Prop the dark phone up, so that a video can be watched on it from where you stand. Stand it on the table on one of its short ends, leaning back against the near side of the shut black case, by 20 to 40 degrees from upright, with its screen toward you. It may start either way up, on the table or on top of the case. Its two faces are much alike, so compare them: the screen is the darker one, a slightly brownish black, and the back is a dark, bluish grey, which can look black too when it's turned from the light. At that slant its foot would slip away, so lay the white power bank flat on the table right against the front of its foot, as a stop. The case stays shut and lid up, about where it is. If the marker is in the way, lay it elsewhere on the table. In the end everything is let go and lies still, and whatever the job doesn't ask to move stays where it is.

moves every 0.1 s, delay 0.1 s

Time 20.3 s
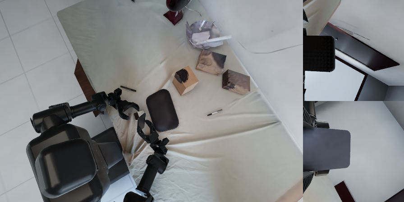C576 R485768280442474577562548562069e480741170 L481762289579474444439452437094e363742286

R498498503
R499498502
R500498501
R500498501
R500498501
R500498501
R500498501
hold
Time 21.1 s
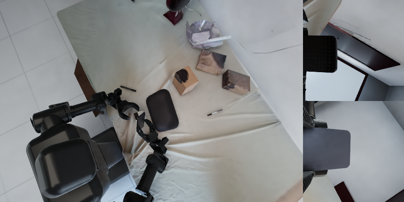C576 R484768281442474577561548562069e480741170 L480762289578474444439452437094e363741287

hold
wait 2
L503499498
L506498495
L513496490
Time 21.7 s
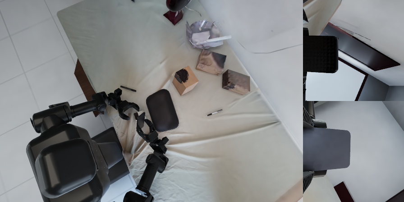C576 R484767281442474577561548563069e480741170 L481762288579474444439452437094e364742287

L518495487
L519494486
L519495487
L514496489e505501504
